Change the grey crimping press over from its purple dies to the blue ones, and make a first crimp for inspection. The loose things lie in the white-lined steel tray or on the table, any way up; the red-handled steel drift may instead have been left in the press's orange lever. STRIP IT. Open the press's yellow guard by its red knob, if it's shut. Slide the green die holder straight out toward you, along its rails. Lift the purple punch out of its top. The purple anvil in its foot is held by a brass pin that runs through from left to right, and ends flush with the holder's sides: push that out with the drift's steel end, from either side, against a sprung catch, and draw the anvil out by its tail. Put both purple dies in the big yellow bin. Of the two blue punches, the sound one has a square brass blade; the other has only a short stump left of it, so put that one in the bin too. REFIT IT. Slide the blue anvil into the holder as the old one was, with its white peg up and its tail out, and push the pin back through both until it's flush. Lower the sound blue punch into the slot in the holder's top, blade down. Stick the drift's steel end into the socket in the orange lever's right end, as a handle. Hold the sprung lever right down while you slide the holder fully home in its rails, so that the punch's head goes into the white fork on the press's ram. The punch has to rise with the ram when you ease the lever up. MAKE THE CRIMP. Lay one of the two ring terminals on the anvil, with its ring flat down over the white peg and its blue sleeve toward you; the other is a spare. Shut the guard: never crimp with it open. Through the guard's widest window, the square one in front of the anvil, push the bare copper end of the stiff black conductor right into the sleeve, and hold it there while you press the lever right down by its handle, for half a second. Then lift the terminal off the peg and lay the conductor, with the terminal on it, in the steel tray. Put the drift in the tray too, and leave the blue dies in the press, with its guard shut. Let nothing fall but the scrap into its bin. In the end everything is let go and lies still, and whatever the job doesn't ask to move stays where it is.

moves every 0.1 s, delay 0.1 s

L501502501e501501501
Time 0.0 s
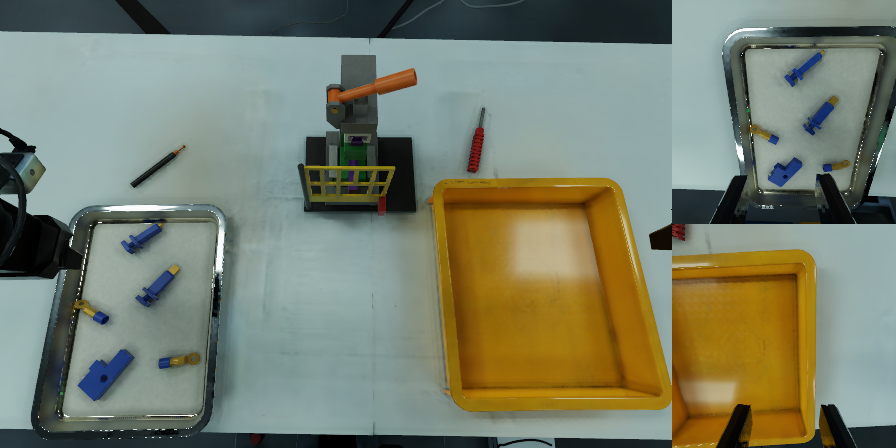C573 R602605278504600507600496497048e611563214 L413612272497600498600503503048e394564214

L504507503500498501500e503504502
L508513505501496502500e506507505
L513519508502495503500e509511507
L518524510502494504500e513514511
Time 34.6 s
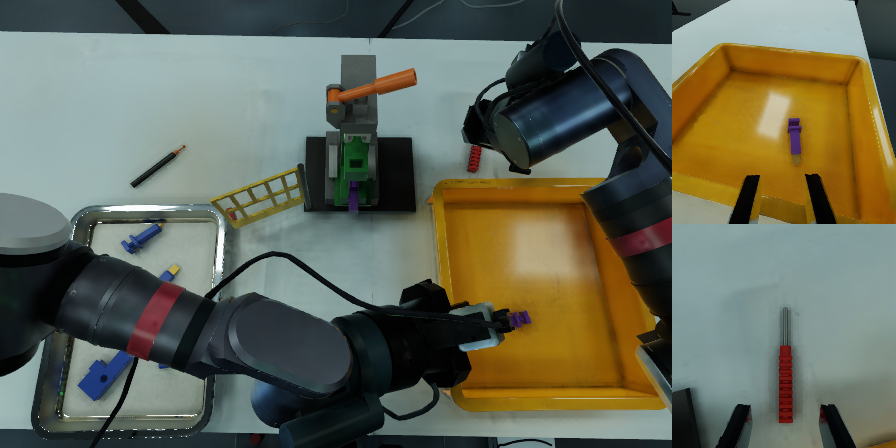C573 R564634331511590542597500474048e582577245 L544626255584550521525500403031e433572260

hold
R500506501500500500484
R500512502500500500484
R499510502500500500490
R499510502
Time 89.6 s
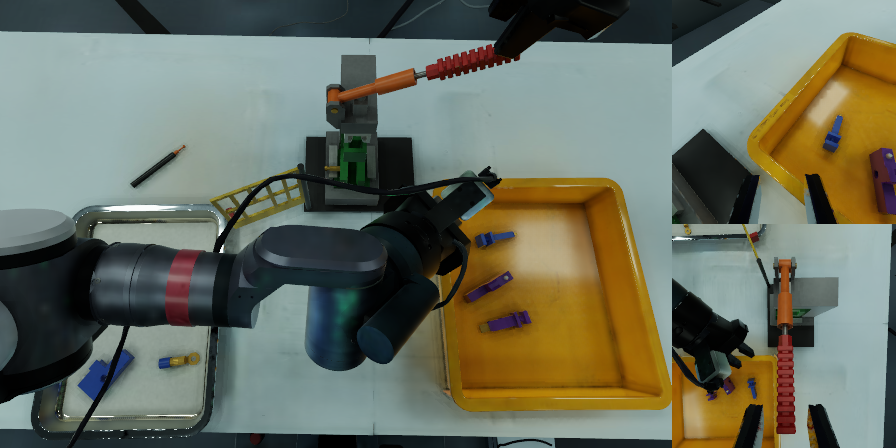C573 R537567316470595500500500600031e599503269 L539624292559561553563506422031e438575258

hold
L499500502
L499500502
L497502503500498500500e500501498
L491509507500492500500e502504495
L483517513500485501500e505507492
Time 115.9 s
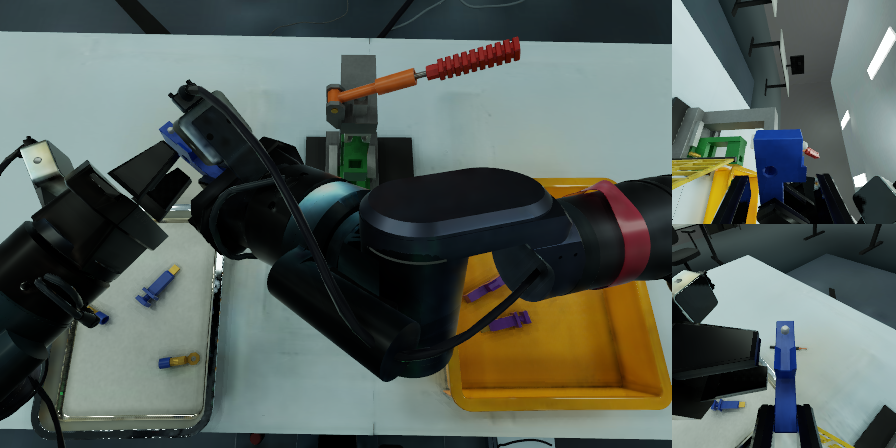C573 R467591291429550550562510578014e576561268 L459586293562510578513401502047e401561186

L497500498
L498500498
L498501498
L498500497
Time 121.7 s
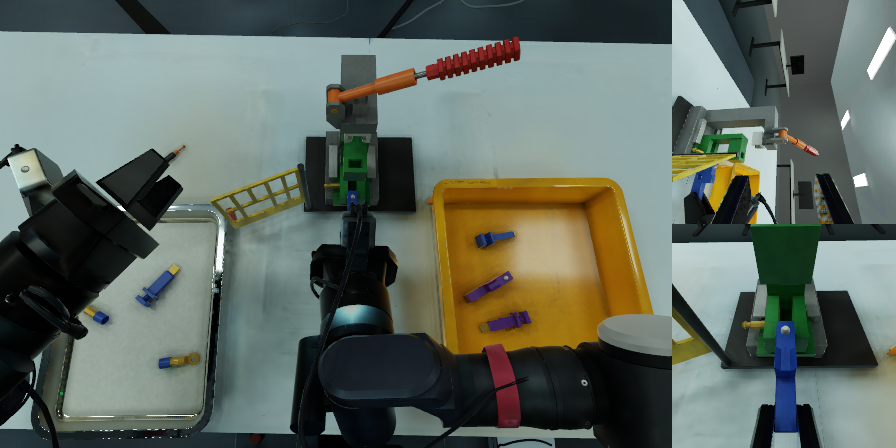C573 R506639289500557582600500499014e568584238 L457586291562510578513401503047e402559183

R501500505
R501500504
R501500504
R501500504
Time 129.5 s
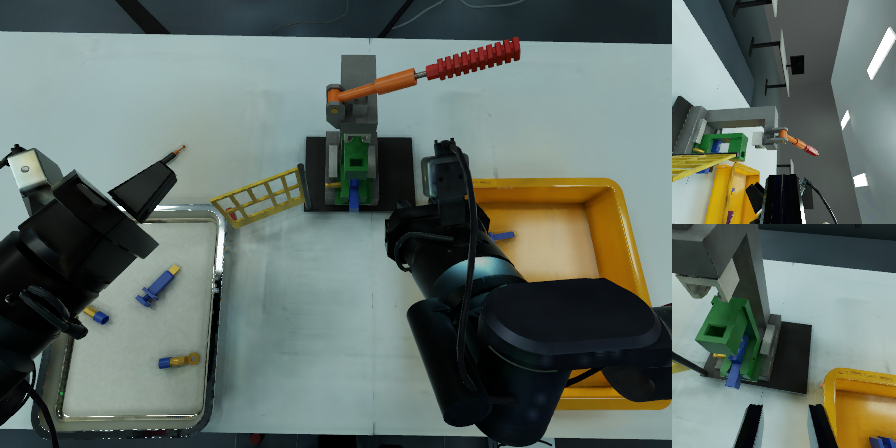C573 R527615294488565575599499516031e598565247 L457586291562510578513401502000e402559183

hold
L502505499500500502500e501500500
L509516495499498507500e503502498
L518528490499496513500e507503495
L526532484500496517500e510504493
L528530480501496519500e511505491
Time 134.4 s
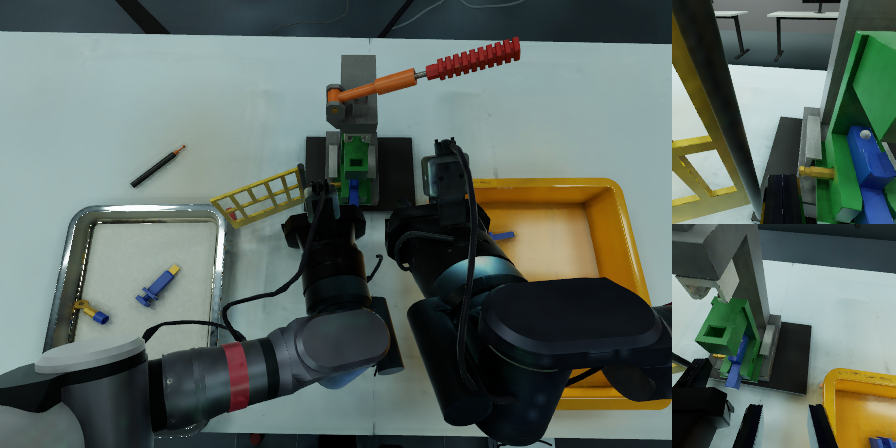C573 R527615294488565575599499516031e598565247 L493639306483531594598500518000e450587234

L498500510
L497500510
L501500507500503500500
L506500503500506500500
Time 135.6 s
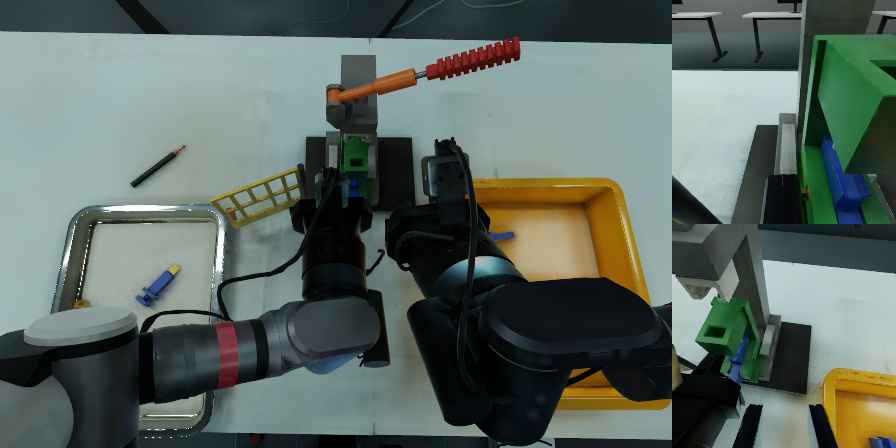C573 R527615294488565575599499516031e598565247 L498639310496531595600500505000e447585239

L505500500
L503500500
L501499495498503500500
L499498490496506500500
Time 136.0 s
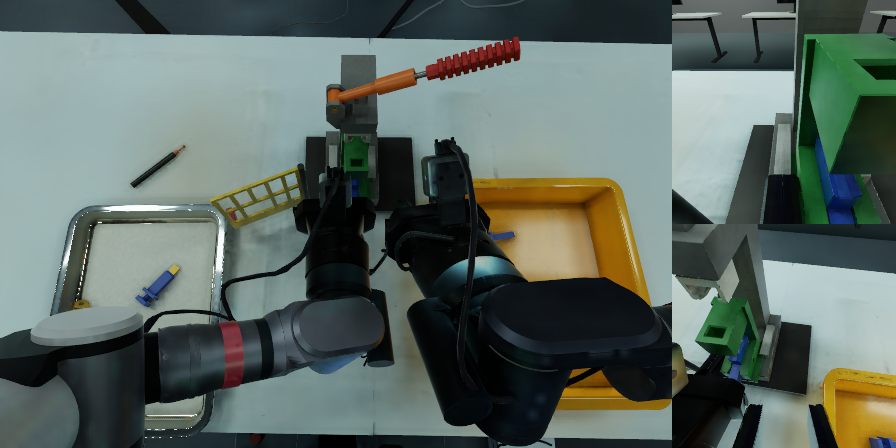C573 R527615294488565575599499516031e598565247 L499639310496531595600501504000e448585239

L499498486497504499500
L499499485
L501500487
L500500488e498500500
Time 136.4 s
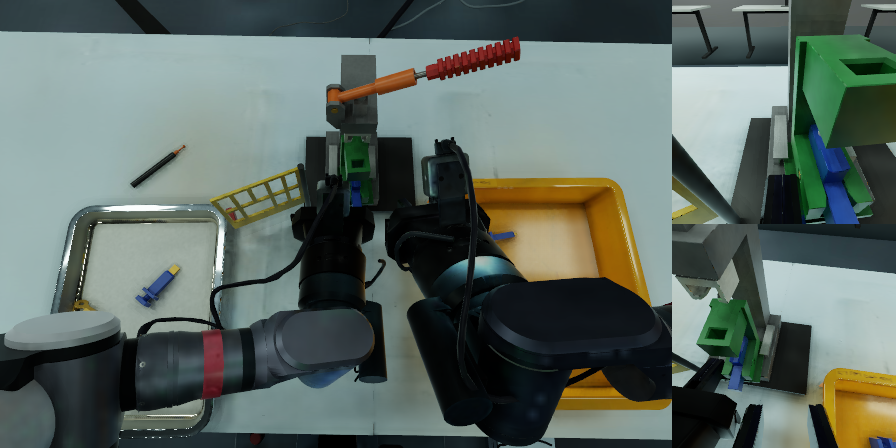C573 R527615294488565575599499516031e598565247 L499638305500534594600500500000e443585238

L500499486e498500499
L501498489
L501498489
L500498486
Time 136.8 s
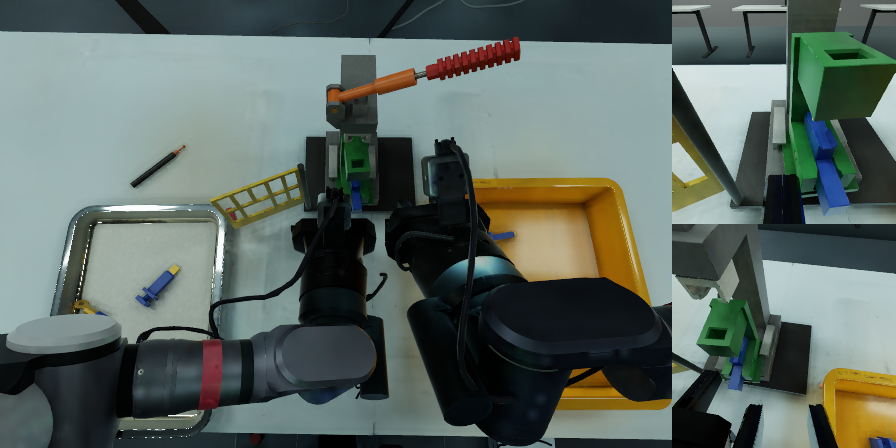C573 R527615294488565575599499516031e598565247 L499637301500534594600500500000e442586237

L500499488
L499500488
L499499488
L500499487
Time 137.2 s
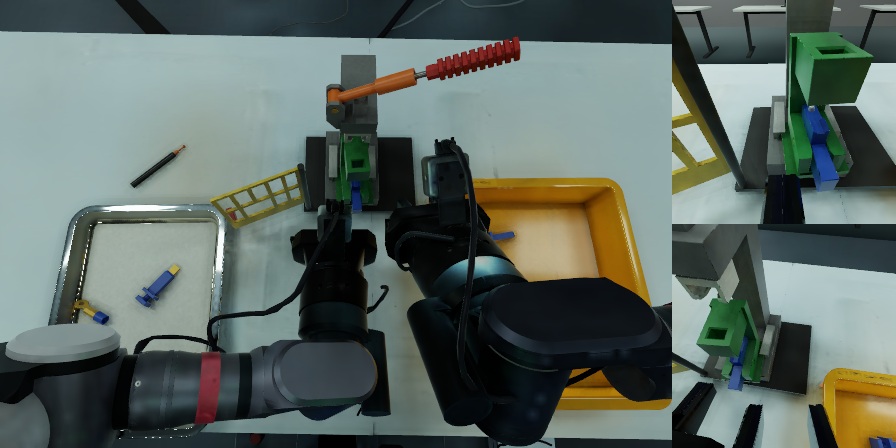C573 R527615294488565575599499516031e598565247 L499636296500534594600500500000e442586236

L504500492499499500540
L507501495498498500540
L509500496497497500538
L505500498498497500518
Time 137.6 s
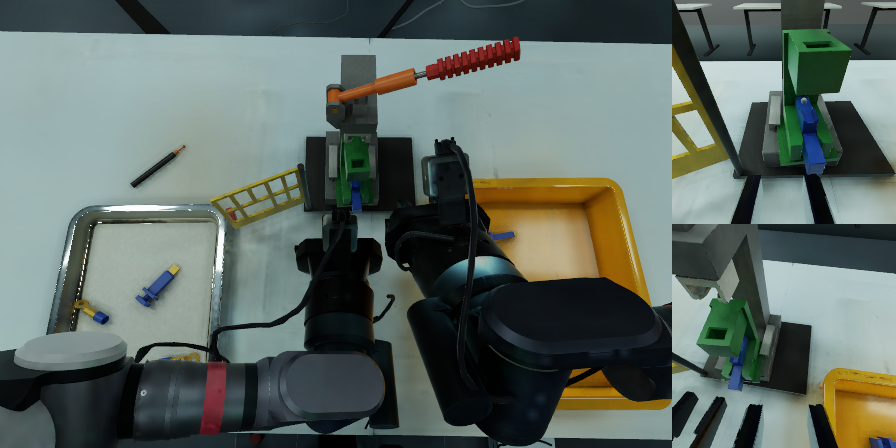C573 R527615294488565575599499516031e598565247 L501636294499536593600500501035e443587234

L505501499499498499506
L505502500498498500500
L506501501498498500500
L505500502499498500500
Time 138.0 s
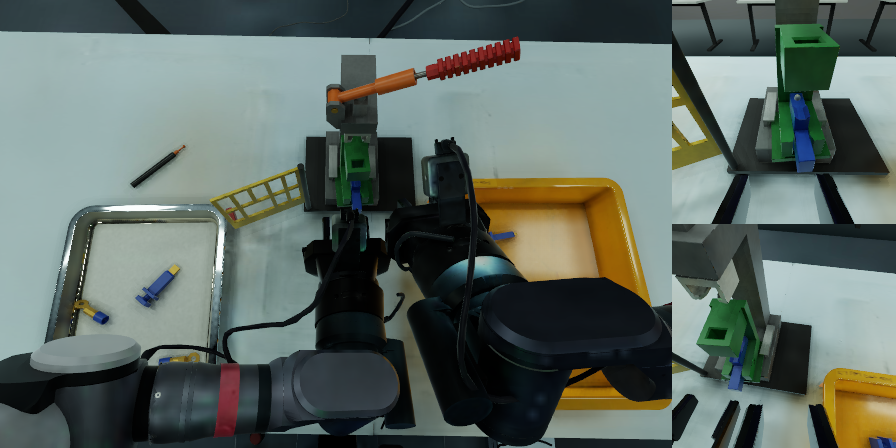C573 R527615294488565575599499516031e598565247 L504637293497538592600500503047e447587234

L504500502499498500500
L504500501499498500500e508498506
L503500501e507498506
L504500501499499499500
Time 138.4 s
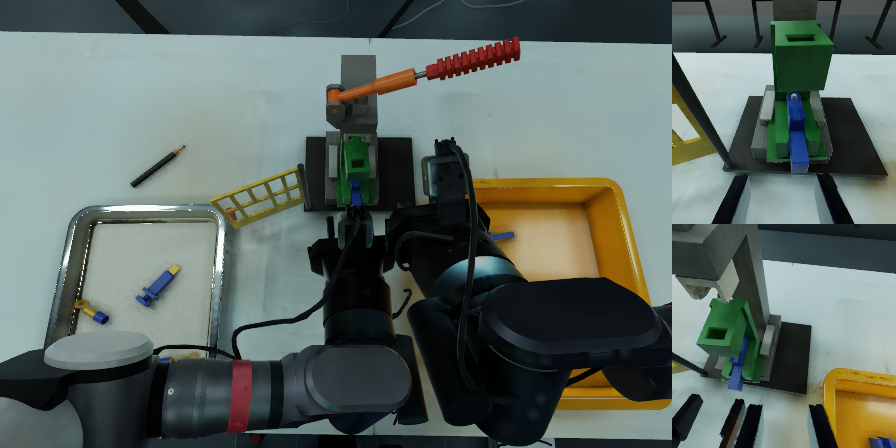C573 R527615294488565575599499516031e598565247 L505637294495539592600501506047e449587234

L504500500
L504500501
L503500501499499500500
L503500501
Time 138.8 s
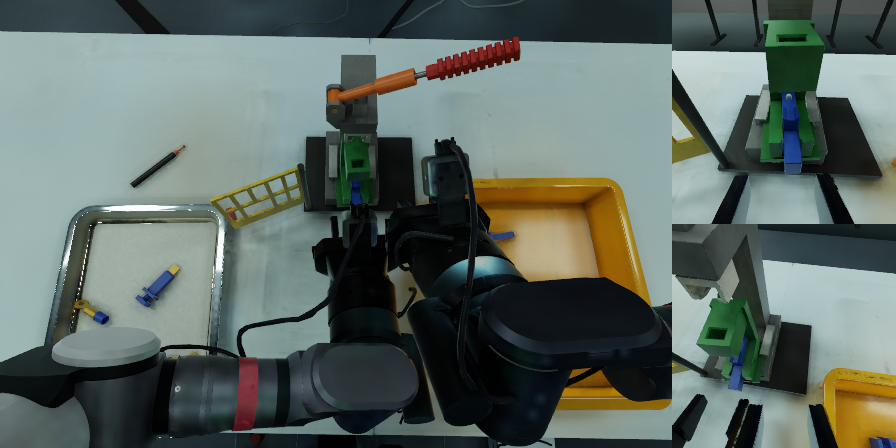C573 R527615294488565575599499516031e598565247 L506637294494540591600500506047e451587235

L503500501500498500500
L502500501
L503499501499499500500
L503499501
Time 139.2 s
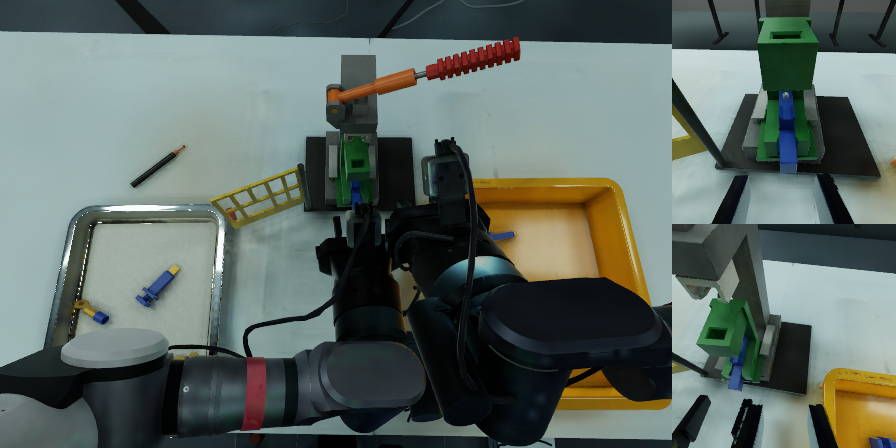C573 R527615294488565575599499516031e598565247 L507637294493541591600501508047e453586235

L503500501499499499500
L503500500
L502500501499498500500
L503500501
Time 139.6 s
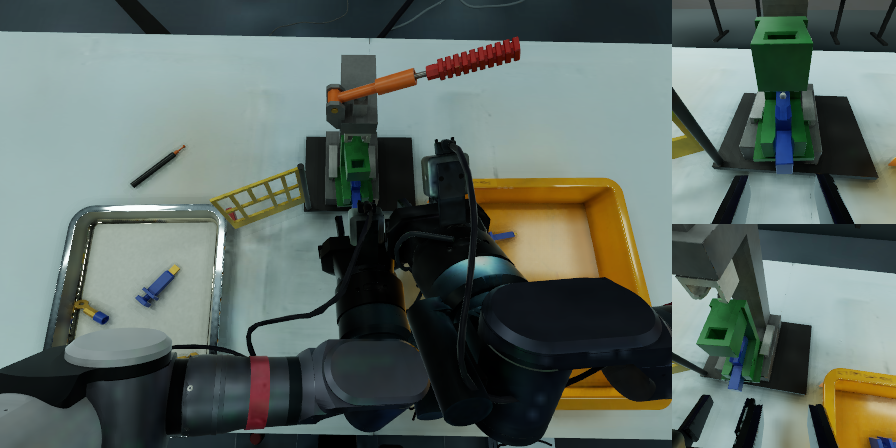C573 R527615294488565575599499516031e598565247 L508637294492542590600500509047e454586235

L502499501
hold
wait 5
L499502506
L498503511
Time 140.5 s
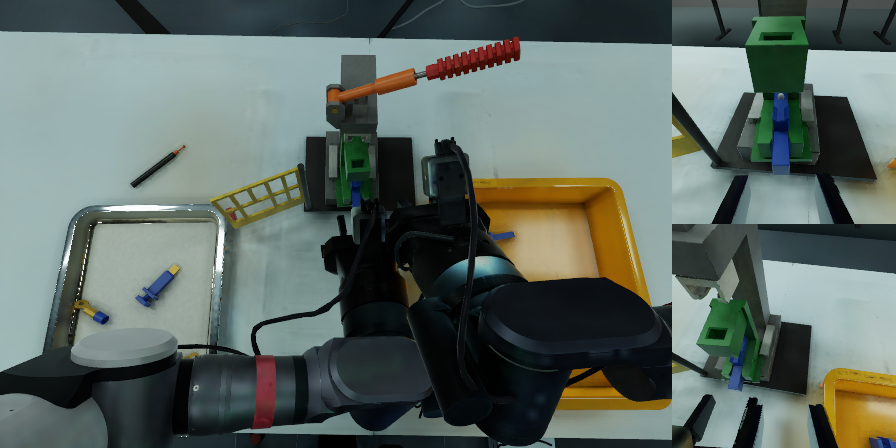C573 R527615294488565575599499516031e598565247 L509637295491543590600501510047e455586235

L498502509
L498503509500501500500
L496504513
L496503510
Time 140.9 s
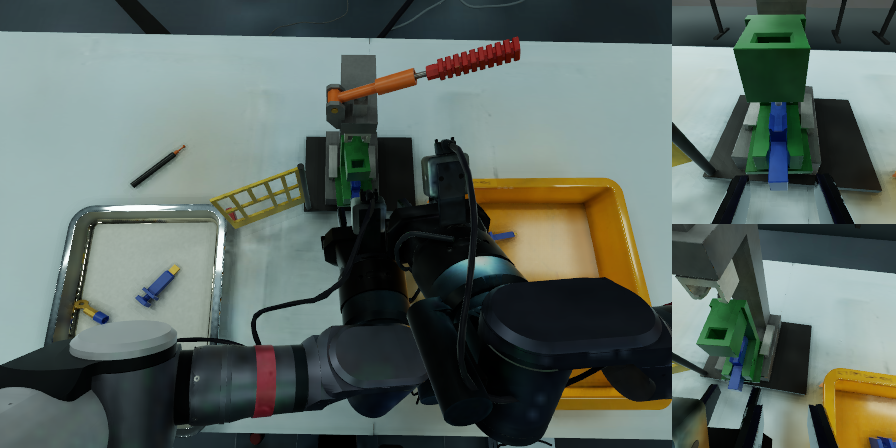C573 R527615294488565575599499516031e598565247 L509638299492543590600500509047e455586237

L497501509
L498501510e498496511
L498501512e499496513
L498500512
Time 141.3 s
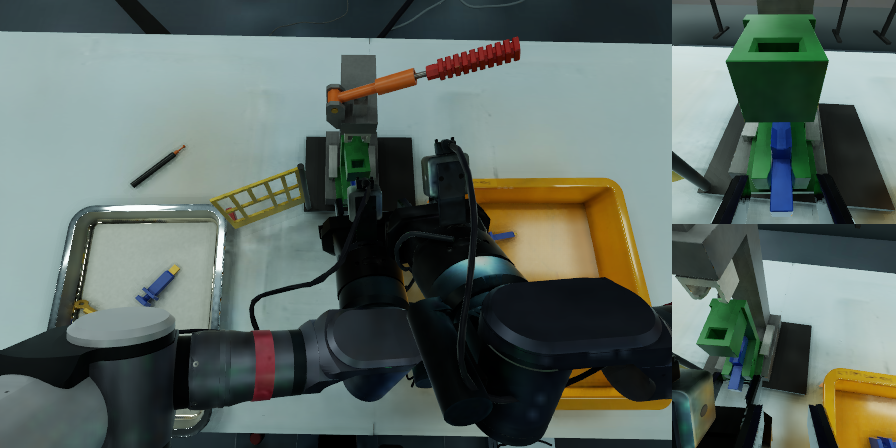C573 R527615294488565575599499516031e598565247 L508639303492543590600500509047e455585240

L498501512
L497501512
L497501512
L497501512
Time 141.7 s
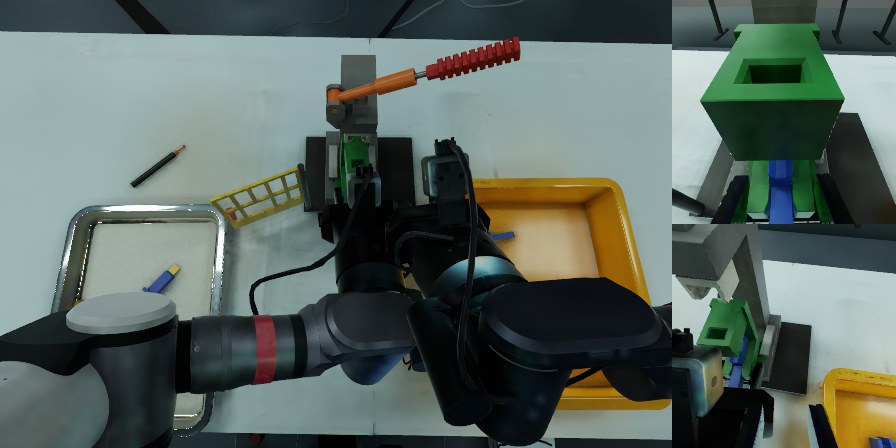C573 R527615294488565575599499516031e598565247 L508639307492543590600500509047e455584243

L498500508500501500460
L498500503500501500460
L499501501500500500461
L499501501500500500461
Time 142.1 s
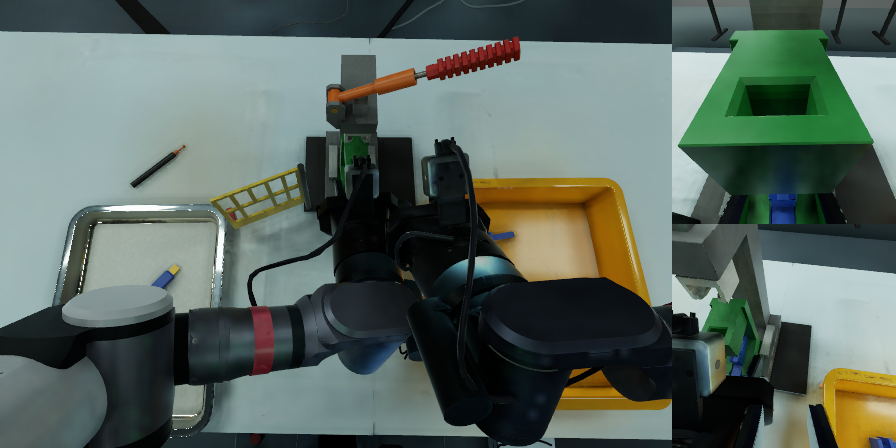C573 R527615294488565575599499516031e598565247 L507639310492543590600500508040e455583244

L499501500500500500461
L499500499500503500490
L499500499501505500490
L499500498501506500490e487498508
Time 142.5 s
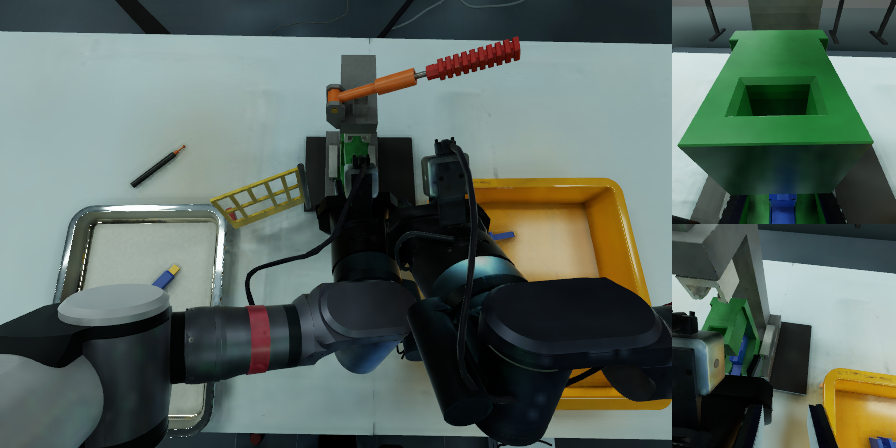C573 R527615294488565575599499516031e598565247 L507639310495543590600500506040e454583244

L499500498500506500490e487497508
L499500499500504500490
hold
L500500500500500500514
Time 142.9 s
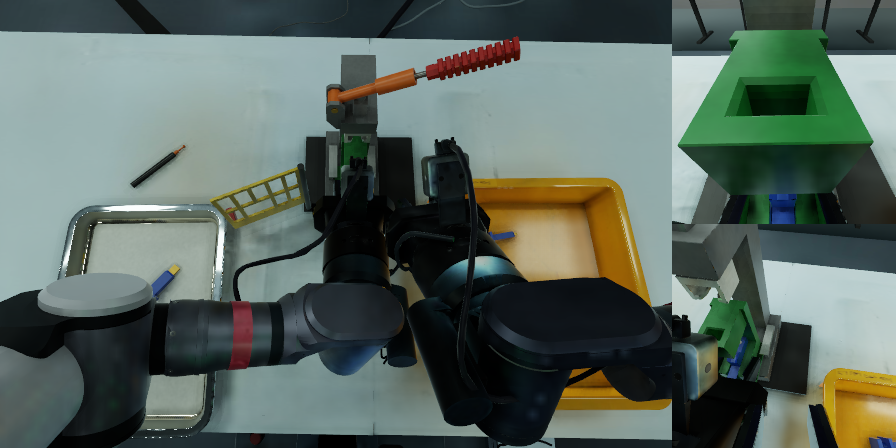C573 R527615294488565575599499516031e598565247 L507639309500542591600500500040e450582246

L500500500500500500509
L500500500500500500508
hold
hold
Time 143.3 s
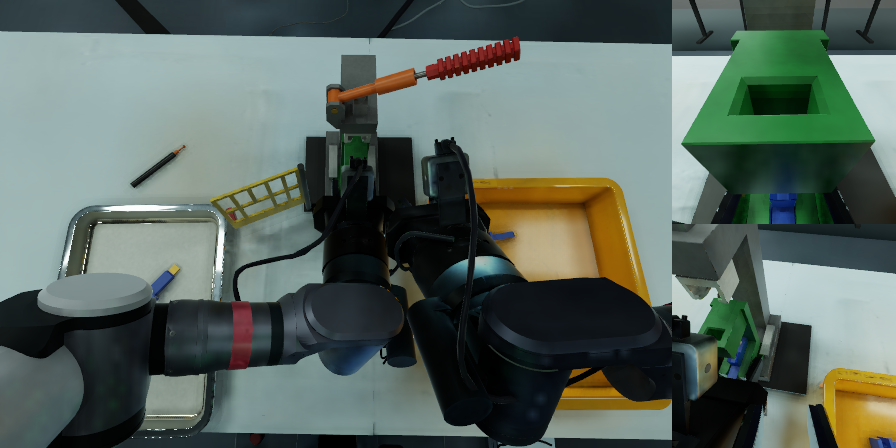C573 R527615294488565575599499516031e598565247 L507639309500542591600500500047e450583246

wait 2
L500499494
L500499488
L500500487
L499500487
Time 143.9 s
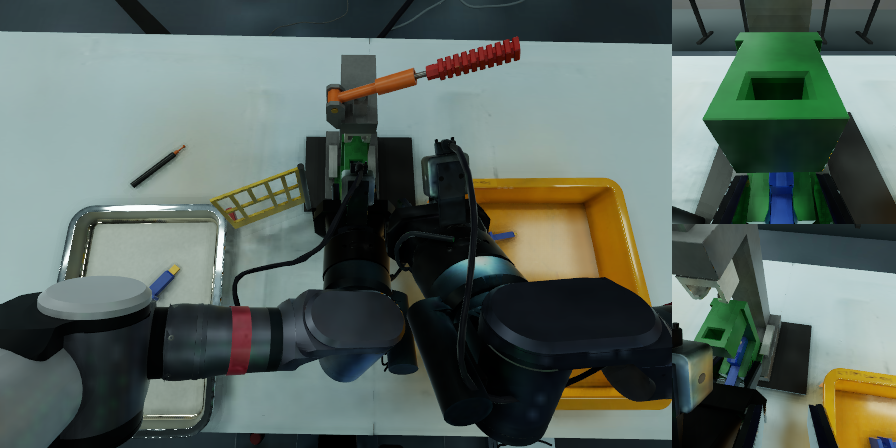C573 R527615294488565575599499516031e598565247 L507638307500542591600499500047e449583245

L499499486
L500500487
L500497488
L499494487
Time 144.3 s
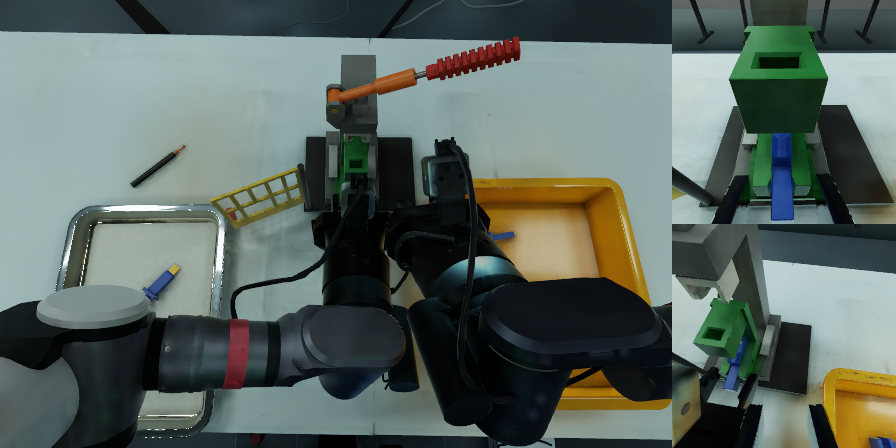C573 R527615294488565575599499516031e598565247 L507637302500542591600500500047e448584244

L499495490
L499494491
L500490491
L500492492
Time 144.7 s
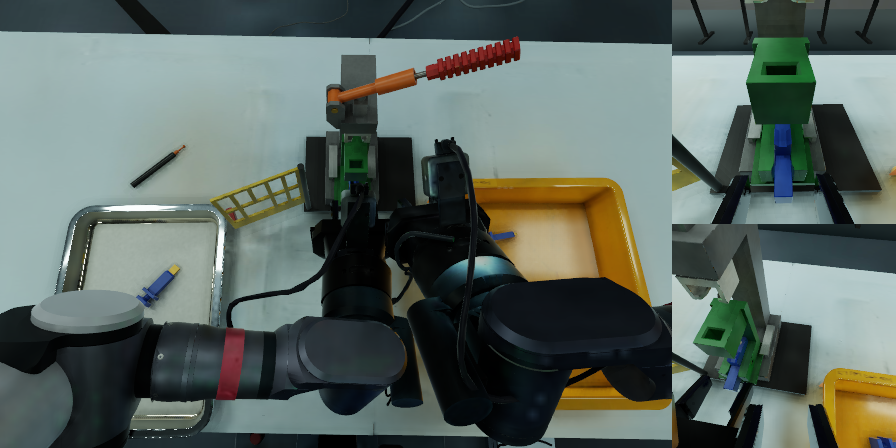C573 R527615294488565575599499516031e598565247 L507634298500542591600500500047e447584243

L500492492
L499491490
L500492491
L499497496
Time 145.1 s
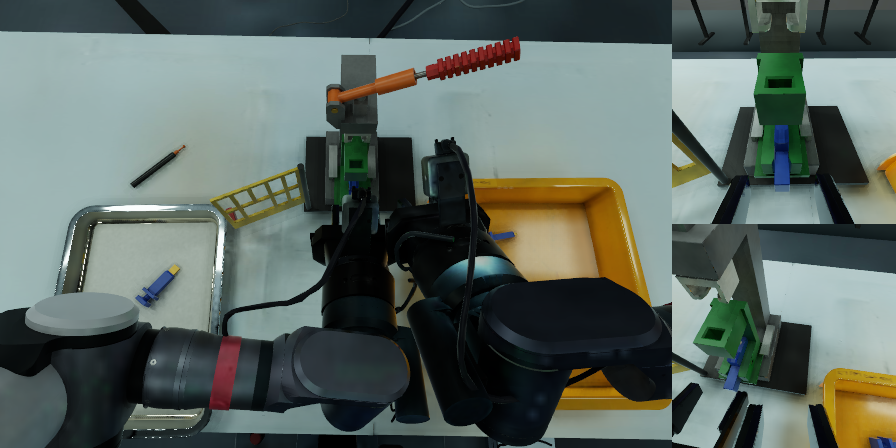C573 R527615294488565575599499516031e598565247 L507630295500542591600500500047e445584242

hold
hold
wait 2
L497501498499500501500e498501498
L490504496496498502500e494502495
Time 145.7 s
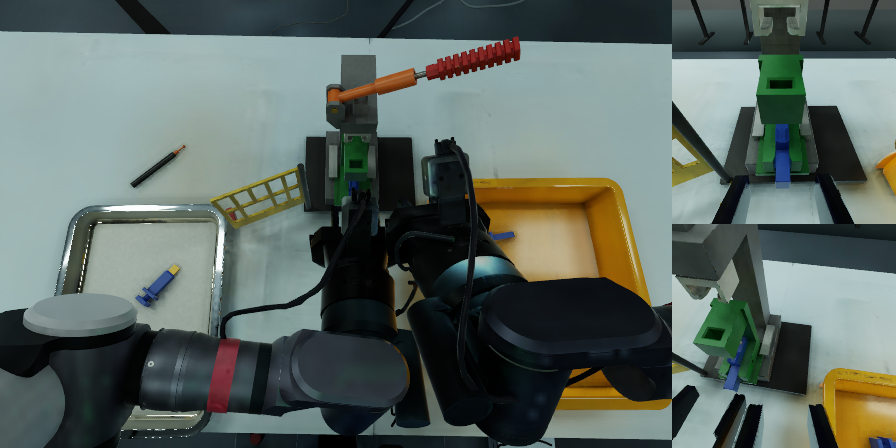C573 R527615294488565575599499516031e598565247 L507630295500543590600500500047e445584241

L479508493492496504500e488503490
L469512490488494505500e482504485
L460514486484493506500e477504480
L453513483482493507500e473503475
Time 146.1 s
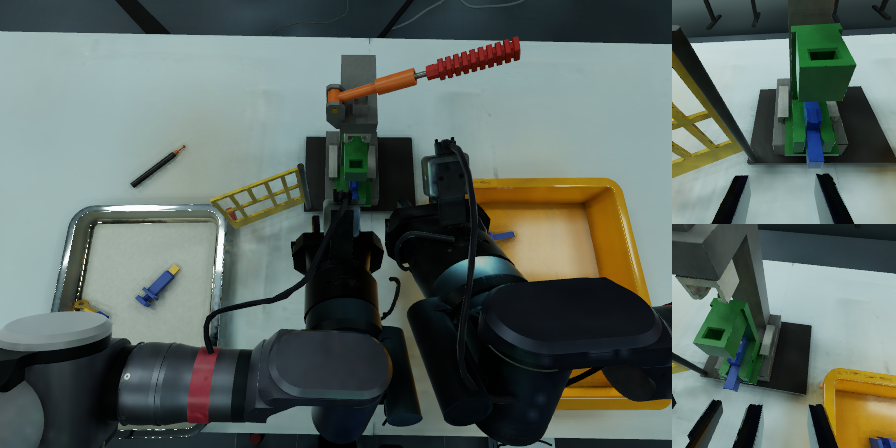C573 R527615294488565575599499516031e598565247 L497633291493554584600507504047e439585237

L447510481482494508500e470501471
L443507478481495508500e467498469
L442502477482496507500e467495467
L442496477483498507500e467491466
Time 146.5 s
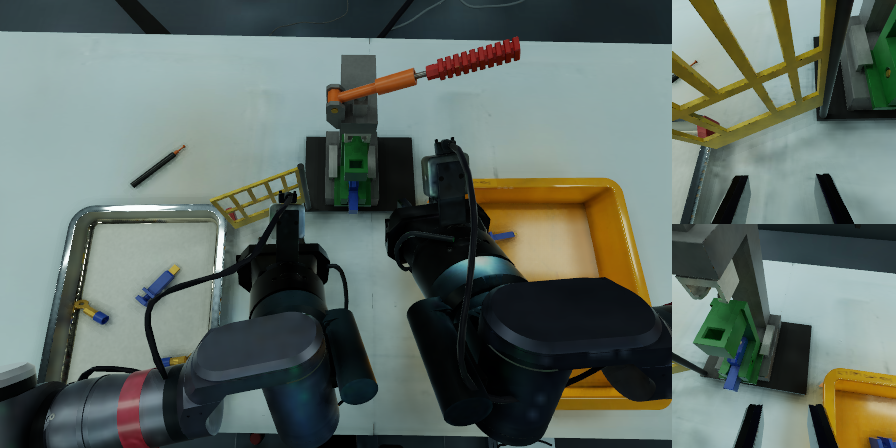C573 R527615294488565575599499516031e598565247 L476637283480572566598521506047e427585226

L443492476484500507500e468488466
L446488478487502506500e469485467
L451484479489503506500e472483469
L457482481490504506500e476482472
